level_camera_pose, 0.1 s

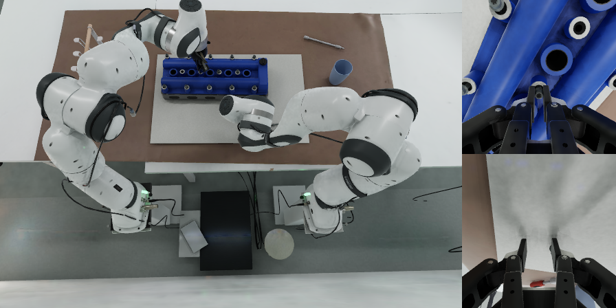R 171 1122 450, 55 83 8, -26 8 96, 34. L -131 1034 690, -1 100 0, -50 -1 87, 12. Camera 1149, 0 96 29, 100 0 0
R543781363555583508474508596034 L467759422499600500450499587012

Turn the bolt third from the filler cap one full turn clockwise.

R544774366566574515474504597033 L467759422499600500486500599000
